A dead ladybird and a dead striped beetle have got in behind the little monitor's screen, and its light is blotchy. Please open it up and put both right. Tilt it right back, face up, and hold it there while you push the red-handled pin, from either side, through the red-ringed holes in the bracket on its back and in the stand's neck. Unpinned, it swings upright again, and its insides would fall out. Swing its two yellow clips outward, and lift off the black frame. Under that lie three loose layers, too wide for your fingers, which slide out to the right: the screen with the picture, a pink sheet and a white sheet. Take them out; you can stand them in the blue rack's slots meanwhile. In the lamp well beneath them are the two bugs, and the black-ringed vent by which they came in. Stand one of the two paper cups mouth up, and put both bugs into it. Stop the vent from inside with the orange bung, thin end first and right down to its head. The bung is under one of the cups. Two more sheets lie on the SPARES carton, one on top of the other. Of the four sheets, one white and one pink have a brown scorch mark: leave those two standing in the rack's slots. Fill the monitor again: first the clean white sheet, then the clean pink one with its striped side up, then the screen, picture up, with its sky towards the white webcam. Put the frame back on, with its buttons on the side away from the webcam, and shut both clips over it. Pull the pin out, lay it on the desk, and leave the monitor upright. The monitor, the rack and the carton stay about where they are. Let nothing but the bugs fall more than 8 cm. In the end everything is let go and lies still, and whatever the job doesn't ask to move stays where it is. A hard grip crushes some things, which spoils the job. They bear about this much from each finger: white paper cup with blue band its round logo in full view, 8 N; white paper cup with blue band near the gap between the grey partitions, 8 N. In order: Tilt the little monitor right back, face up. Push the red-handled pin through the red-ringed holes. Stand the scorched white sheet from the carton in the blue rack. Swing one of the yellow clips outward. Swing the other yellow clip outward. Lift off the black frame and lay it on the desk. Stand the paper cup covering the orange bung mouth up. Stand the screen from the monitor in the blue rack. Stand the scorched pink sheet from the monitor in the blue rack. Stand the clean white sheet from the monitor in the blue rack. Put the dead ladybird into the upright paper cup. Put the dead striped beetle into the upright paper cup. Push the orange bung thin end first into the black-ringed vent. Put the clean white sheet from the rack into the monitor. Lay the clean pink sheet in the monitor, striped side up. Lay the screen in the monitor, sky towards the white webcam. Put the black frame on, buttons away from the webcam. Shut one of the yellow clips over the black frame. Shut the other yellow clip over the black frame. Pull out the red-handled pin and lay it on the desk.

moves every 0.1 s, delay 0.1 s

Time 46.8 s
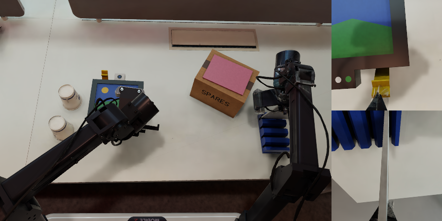C566 R611696343549587507504490599005 L483695327500590544599506489000

R501499504
R500499504
R500499503
R500498504
R500499504
R500499503
R501498504
R500499504
R500499504
R500499504
R501499503
R500499504
R501502507 L498488503500500500514
R502505509500500500495 L495475505500499499506
R502506509499500500495 L483481504499497498540
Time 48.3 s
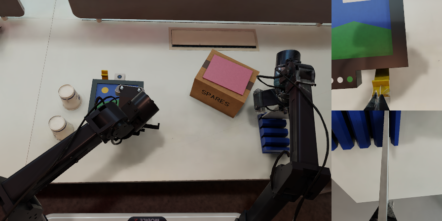C566 R612697344549587506503491600005 L482690329501589545599504490007

R502506506 L474495501497496498540
R501504504 L474501499496496498531
R501503504500500500495 L481500499497497497511
R501504504 L487500499497498497500
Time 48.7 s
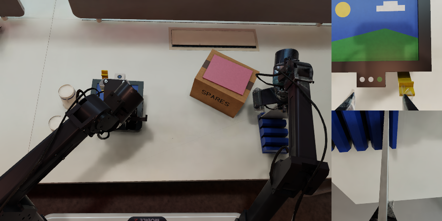C566 R612699345549587505504492600005 L473689329499590543600503496048

R501506504499499500495 L494500499498499497500
R501507505499499500495
R501509506498500500495 L503500498
R501508505 L503499499
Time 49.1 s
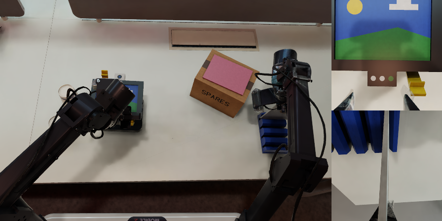C566 R612702346548587502503495600005 L470689329500591542600501498049

R500506505499500500495 L502499499
R500506505 L502499499
R501506504499500500496 L502499499
R500502504 L502499499
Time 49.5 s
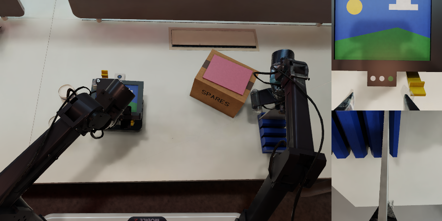C566 R612704347548588501503497600005 L470689329500591542600501498049

R500502503 L502499499
R500502503 L502499499
R500502503
R500502503
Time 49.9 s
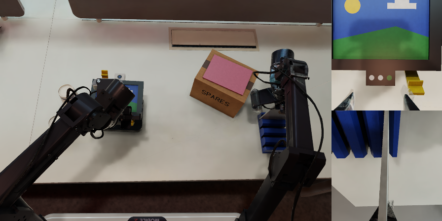C566 R613704347548587500503498600005 L471689329501591541600500498049

R500502503
R500502502
R500502502
R500501503
R500502503
R500502502
R500501502
R500502502
R500502502501500500519 L500509500
R500502502501500500519 L499517501501501501500
R499501502501500500514 L500521501
L501519502
R493488500505500500500 L501517503
